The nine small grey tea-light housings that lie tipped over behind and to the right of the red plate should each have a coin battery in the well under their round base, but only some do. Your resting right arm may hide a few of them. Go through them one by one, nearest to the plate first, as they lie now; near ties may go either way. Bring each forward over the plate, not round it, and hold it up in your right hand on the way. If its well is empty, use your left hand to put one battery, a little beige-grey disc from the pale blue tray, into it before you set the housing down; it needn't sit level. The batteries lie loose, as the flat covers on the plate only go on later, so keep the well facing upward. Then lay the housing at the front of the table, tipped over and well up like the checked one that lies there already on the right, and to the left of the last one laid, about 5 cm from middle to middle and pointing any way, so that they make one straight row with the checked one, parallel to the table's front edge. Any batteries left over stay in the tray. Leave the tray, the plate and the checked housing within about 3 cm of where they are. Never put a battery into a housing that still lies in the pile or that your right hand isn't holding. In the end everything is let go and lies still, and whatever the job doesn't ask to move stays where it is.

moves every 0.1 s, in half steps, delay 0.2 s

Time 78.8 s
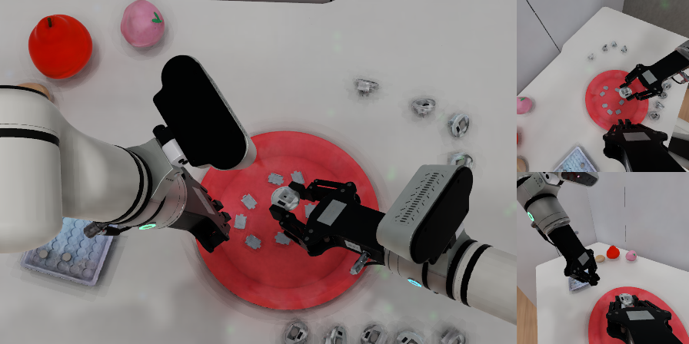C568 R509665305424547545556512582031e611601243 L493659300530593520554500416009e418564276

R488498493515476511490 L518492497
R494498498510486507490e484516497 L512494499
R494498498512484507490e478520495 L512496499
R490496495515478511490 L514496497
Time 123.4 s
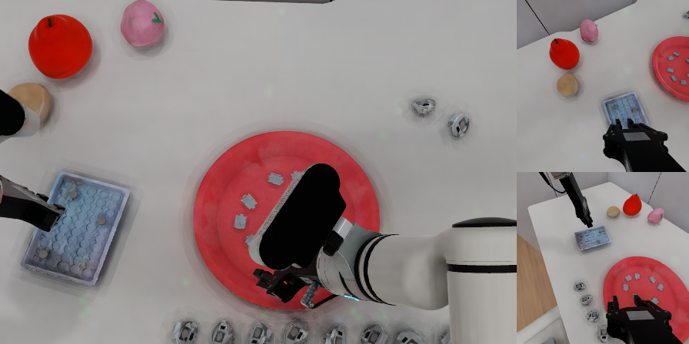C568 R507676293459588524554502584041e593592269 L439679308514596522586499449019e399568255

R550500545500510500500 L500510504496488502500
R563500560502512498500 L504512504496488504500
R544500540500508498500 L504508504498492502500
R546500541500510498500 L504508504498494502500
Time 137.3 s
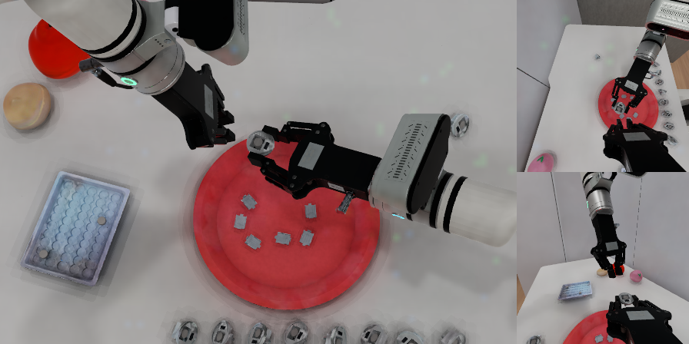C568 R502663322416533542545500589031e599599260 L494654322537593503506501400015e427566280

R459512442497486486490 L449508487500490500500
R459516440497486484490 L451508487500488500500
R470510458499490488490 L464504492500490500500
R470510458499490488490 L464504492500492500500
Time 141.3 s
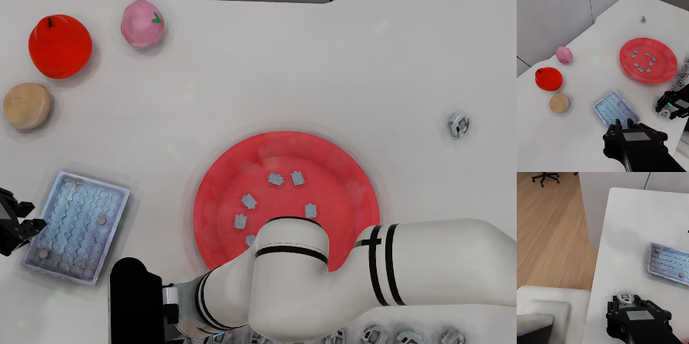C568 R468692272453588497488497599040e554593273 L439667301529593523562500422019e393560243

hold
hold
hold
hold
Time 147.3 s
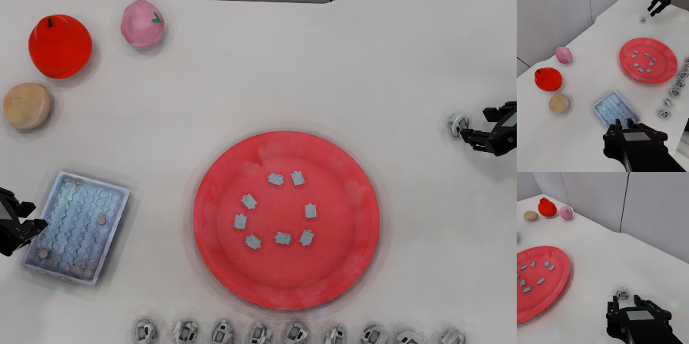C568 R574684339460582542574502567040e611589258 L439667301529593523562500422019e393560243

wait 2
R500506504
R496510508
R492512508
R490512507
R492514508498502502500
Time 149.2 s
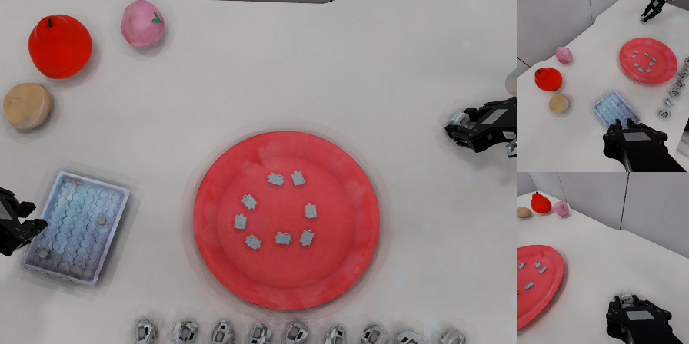C568 R571691343461582542575502567031e601594263 L439667301529593523562500422019e393560243

R498500500500500500488
R500500498500500500488
hold
hold
hold
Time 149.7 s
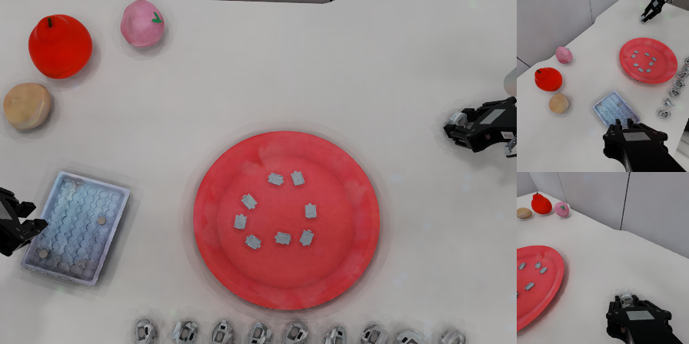C568 R570691343460582542575502567031e602593263 L439667301529593523562500422019e393560243

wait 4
R494478498
R488456497
R472440492500494498490
R461440488500492494490
R447448483498490492490
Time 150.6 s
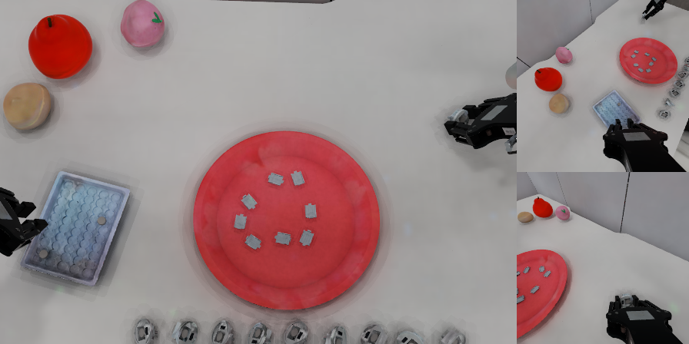C568 R568685341461583541576503565031e606588263 L439667301529593523562500422019e393560243

R439454481498488492490
R460472490500490494490
R459478490498490494490
R449478481496492492490
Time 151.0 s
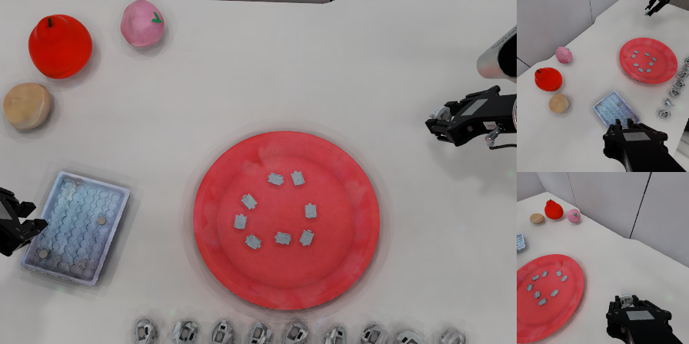C568 R558676338462585537572501570031e610578266 L439667301529593523562500422019e393560243

R451478487498490496490
R453480487498490496490
R447482481496492492490
R453484485498490494490
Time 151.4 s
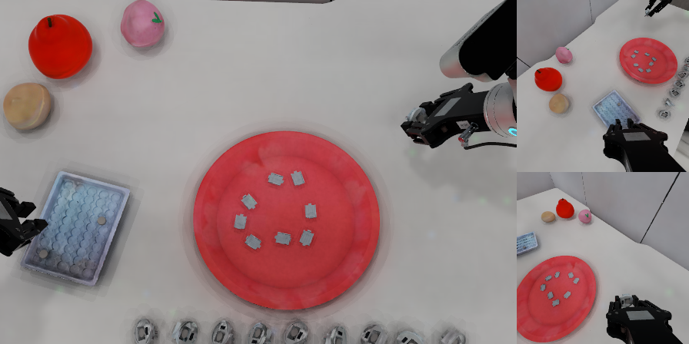C568 R551674335465588533570500572031e607572271 L439667301529593523562500422019e393560243

R453484483498490494490
R447484477494492492490
R429478476494488494490
R435480478494488492490e461496522
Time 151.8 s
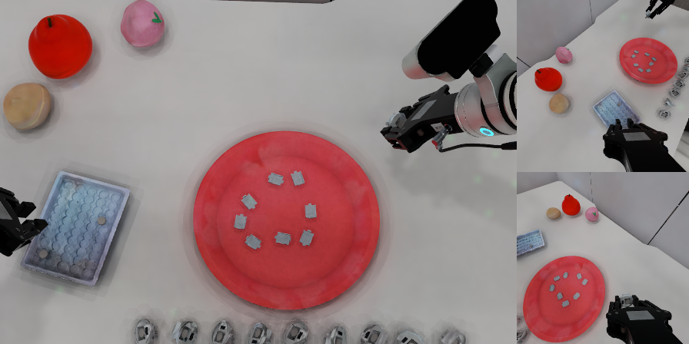C568 R540670331468590529566499575031e601568276 L439667301529593523562500422019e393560243

R443484479494490492490e461500518
R443484479494490494490
R451486481496490492490
R455484486496490492490
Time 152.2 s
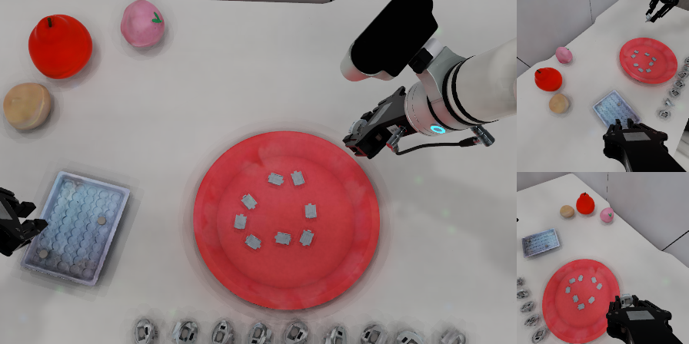C568 R529667327472593524560498580031e593566280 L439667301529593523562500422019e393560243

R461488488494490492490
R463488488494492492490
R464488490494492492490
R467490488494490492490
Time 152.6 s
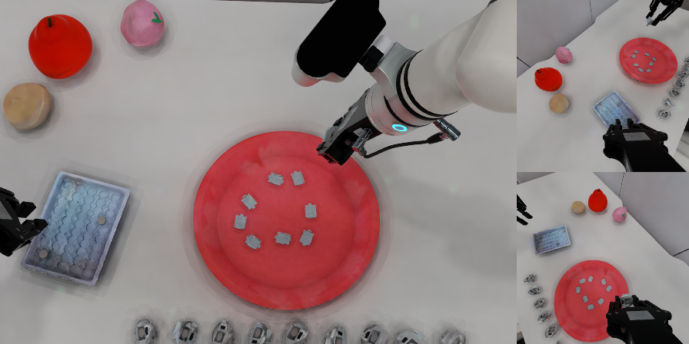C568 R522664324476595519555497584031e584564283 L439667301529593523562500422019e393560243

R472492492494490492490
R472492490494490492490
R474492493494492492490
R474492491494492494490
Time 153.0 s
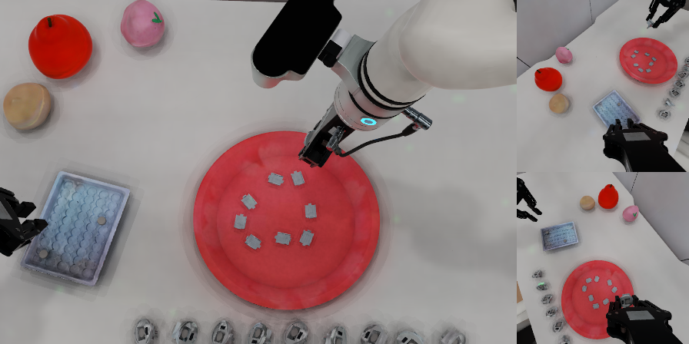C568 R517663322481597514549497587031e575563285 L439667301529593523562500422019e393560243

R478494493494492494490
R482494493494492492490
R486496495496496494490
R484496495496496496490
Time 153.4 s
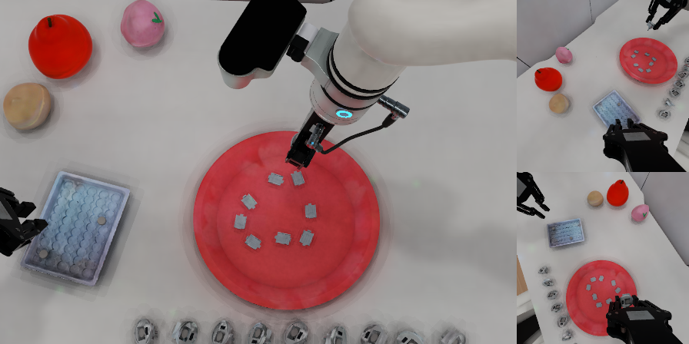C568 R514662321487599509543498590031e568563285 L439667301529593523562500422019e393560243

R486496493494492494490
R482496493494492494490
R484496493496496496490
R488498495
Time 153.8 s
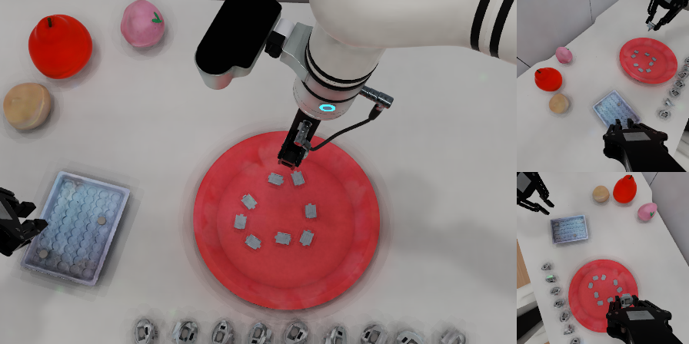C568 R511661320491599506539498592031e561563285 L439667301529593523562500422019e393560243

R494498498
hold
R496498498
R496498498
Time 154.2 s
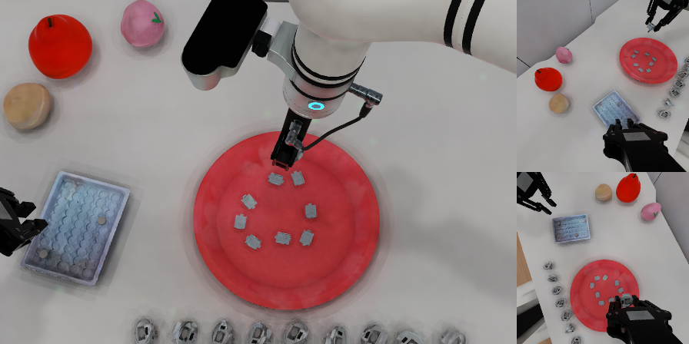C568 R510661320491600505538499592031e558563284 L439667301529593523562500422019e393560243

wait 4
R481508483500498504490
R462514466502496506490
R450518453501492510490
R449520451501492510490
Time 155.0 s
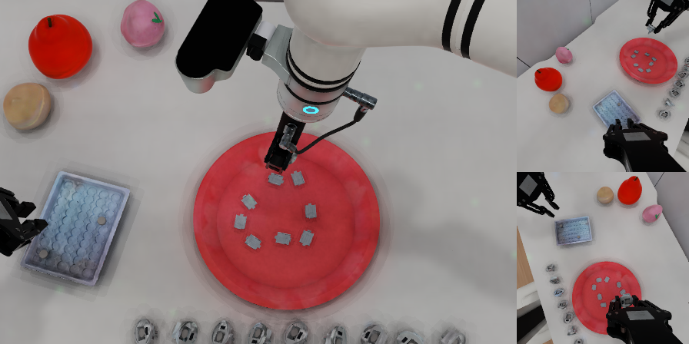C568 R506661317489599505538499592031e558564284 L439667301529593523562500422019e393560243

R462516462502494508490
R460516460502492508490
R454520455501494510490
R460518458500494508490
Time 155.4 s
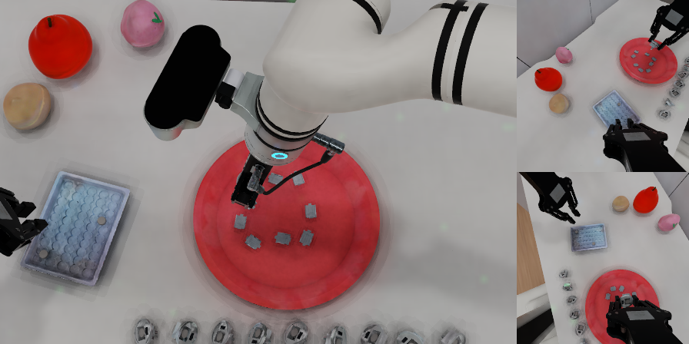C568 R497664309482598506534500594031e558565284 L439667301529593523562500422019e393560243

R460518458500494508490
R452518455501494510490
R458516456501494510490
R460516456501494510490
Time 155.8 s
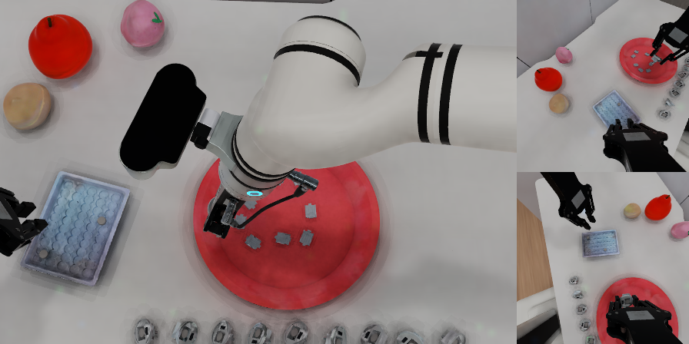C568 R488668301475597506531502595031e557568283 L439667301529593523562500422019e393560243

R454520455501492510490
R460516458500492508490
R460516458501494510490
R454518455501494512490
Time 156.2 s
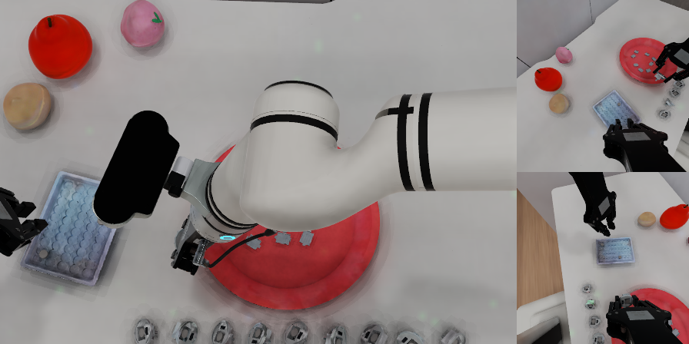C568 R479671293468595506527503596031e555571282 L439667301529593523562500422019e393560243

R470514460500494508490
R472512468500494508490
R464516466501492510490e497534490
R458520458501492514490e499542486
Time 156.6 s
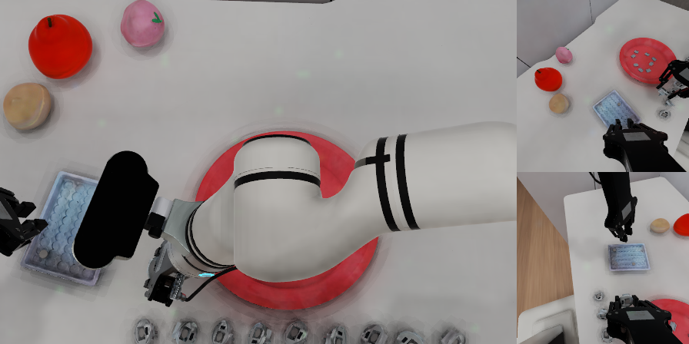C568 R472673287462592506523504597031e553574281 L439667301529593523562500422019e393560243

R462518458501494514490
R468518462501492514490
R470520464501492514490
R476522471499494514490
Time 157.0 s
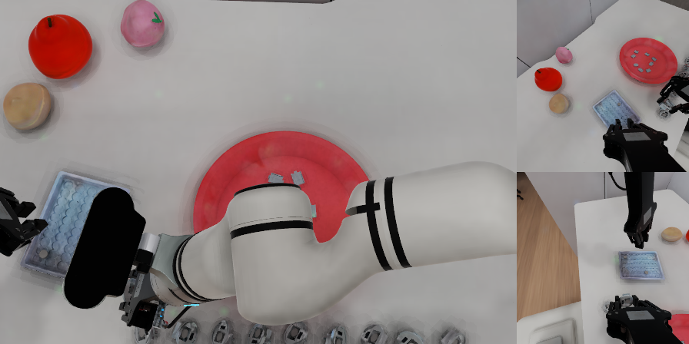C568 R464677280452588506518503598031e552581278 L439667301529593523562500422019e393560243

R477522473499492514490
R481522481501494514490e517546481
R483522483501494514490e519548477
R487522485499496512490
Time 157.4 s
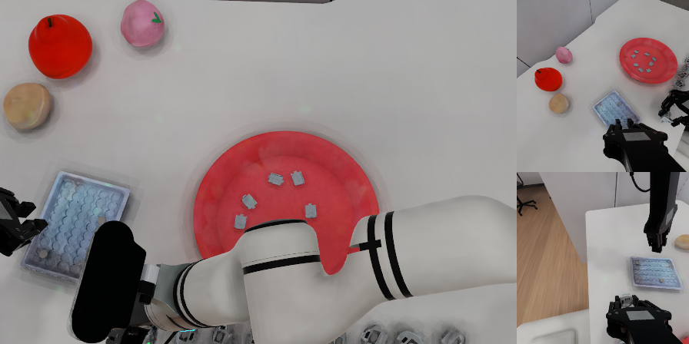C568 R459681275444582504512503599031e554587276 L439667301529593523562500422019e393560243

R491522489501496510490
R496522492502498506490
R496522494
R498520496
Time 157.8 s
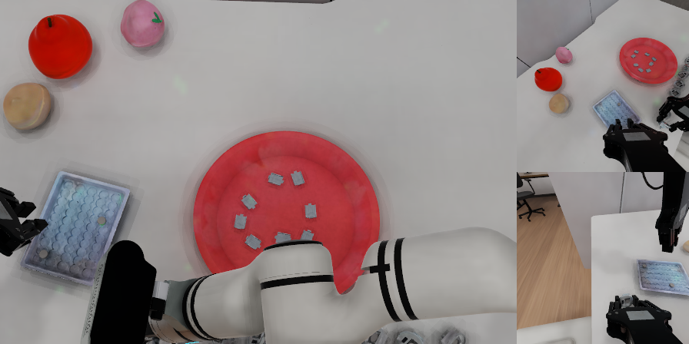C568 R457685273438578503509504600031e556594272 L439667301529593523562500422019e393560243

R498516496e501520484
R500510498e505520486
R500510498
R500514498
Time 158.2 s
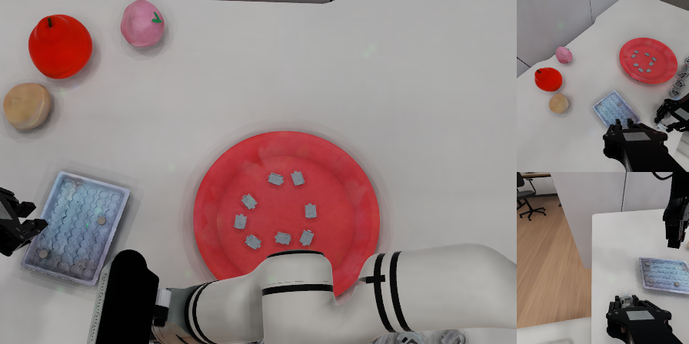C568 R457688273437578503509503600031e555596270 L439667301529593523562500422019e393560243

R498512498
R500510498
R500506498
R500504498e505514490
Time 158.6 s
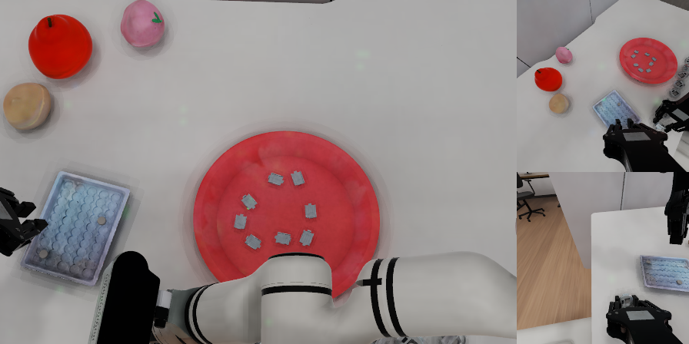C568 R457690273438578503509504600031e555598269 L439667301529593523562500422019e393560243

R500504498500500500514e507514488
R500502500498502500510
R500502500498500500507
hold
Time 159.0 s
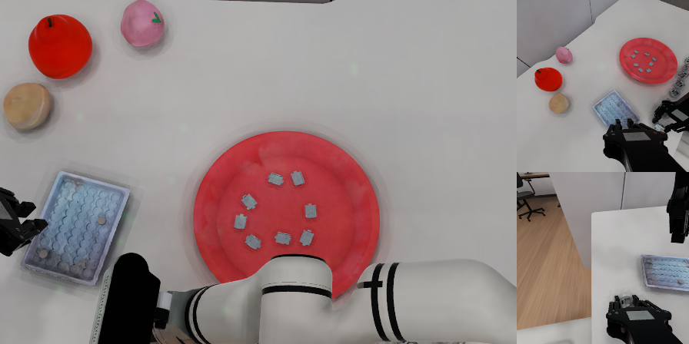C568 R457691272438578503509504600040e555599267 L439667301529593523562500422019e393560243

hold
hold
hold
hold
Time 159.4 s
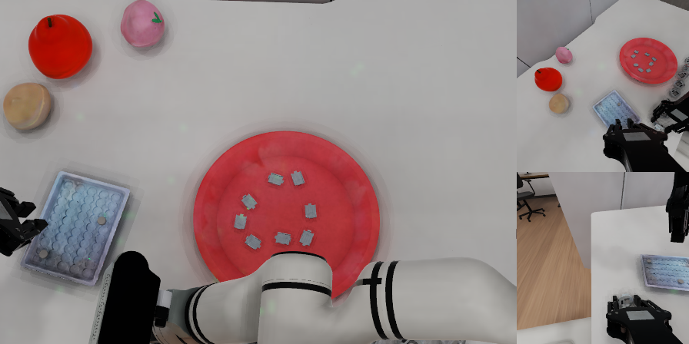C568 R457691273438578502509504599041e555599268 L439667301529593523562500422019e393560243

hold
hold
hold
R512474501
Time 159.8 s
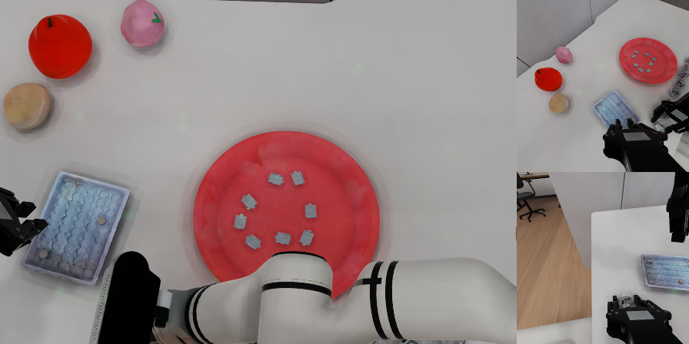C568 R457691272438578502509504599041e556599268 L439667301529593523562500422019e393560243

R524450499
R534434508502500500522
R541430514502500500522
R547430525500500500514
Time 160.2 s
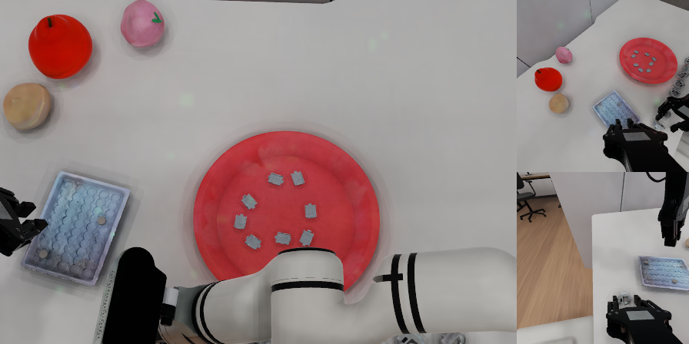C568 R461683272438578502509504599048e562596271 L439667301529593523562500422019e393560243

R552436533
R554440539
R554442539
R554442541
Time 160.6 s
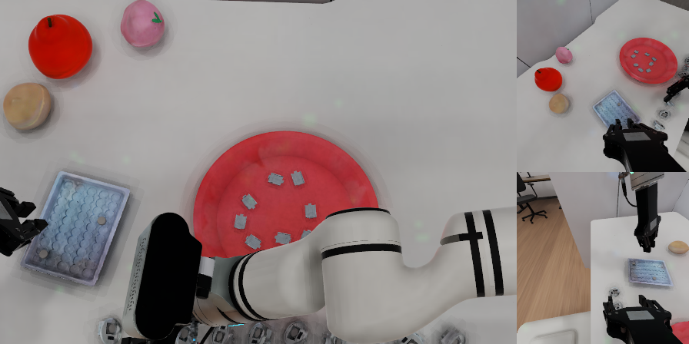C568 R470670277438578502509505599061e573588277 L439667301529593523562500422019e393560243

R556444543
R548452541
R538460534
R519478517
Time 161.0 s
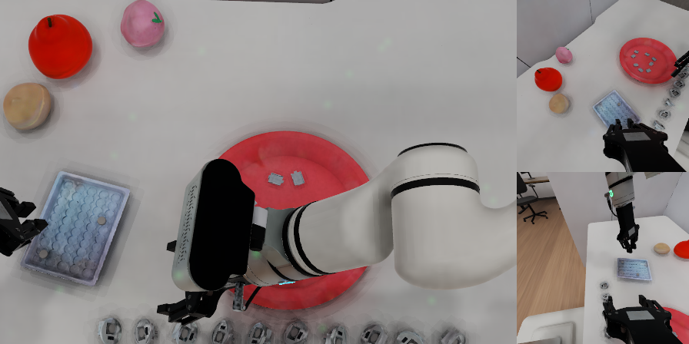C568 R481660285438579502509505599061e582579280 L439667301529593523562500422019e393560243

R506492506
hold
hold
hold
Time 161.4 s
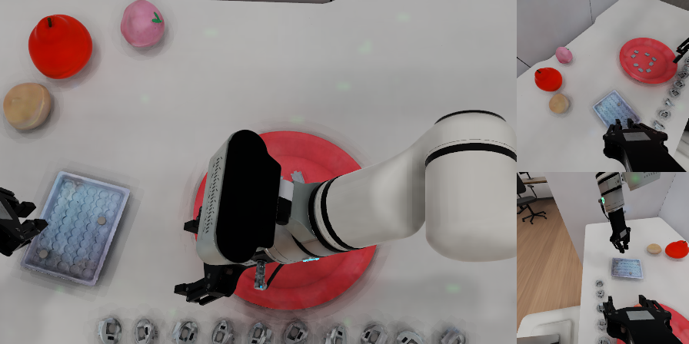C568 R483657287438579502509504599061e586575281 L439667301529593523562500422019e393560243

hold
hold
hold
hold
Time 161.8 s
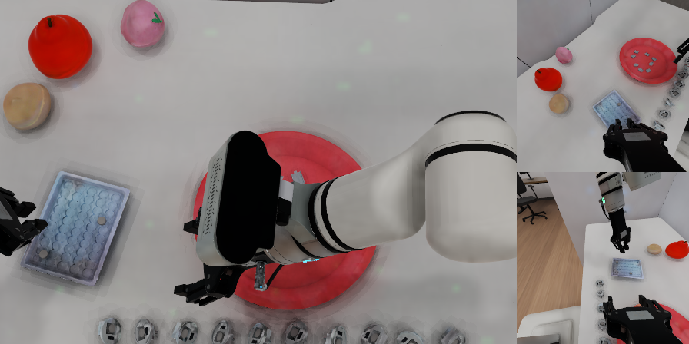C568 R483657287438578502509504600061e586575281 L439667301529593523562500422019e393560243

hold
hold
hold
hold
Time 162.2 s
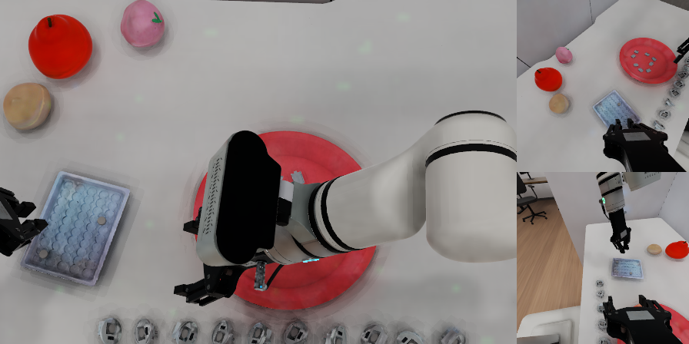C568 R483657287438578502509504599061e586575281 L439667301529593523562500422019e393560243

hold
hold
hold
hold
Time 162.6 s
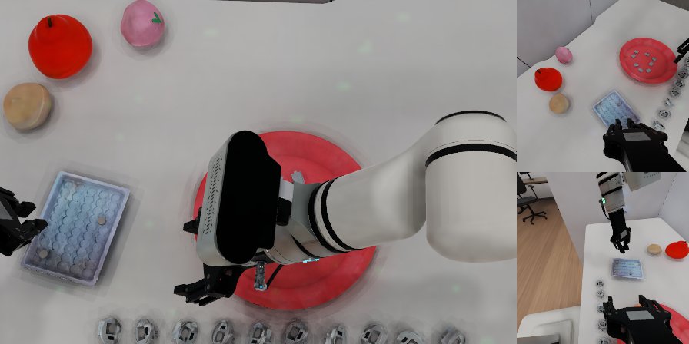C568 R483657287438578502509504599061e586575281 L439667301529593523562500422019e393560243

done
